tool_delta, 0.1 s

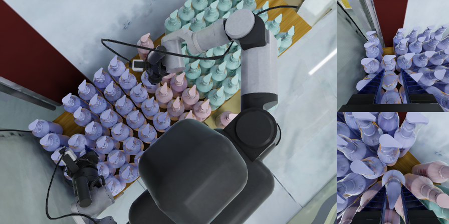R -86 1039 348, -42 91 2, 2 -1 100, 34. L -354 971 13, -43 64 63, 83 0 56, 50. Camera 1230, 0 99 17, 100 0 0

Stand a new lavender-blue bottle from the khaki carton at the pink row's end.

R497497503501500500466 L500500500500500500501
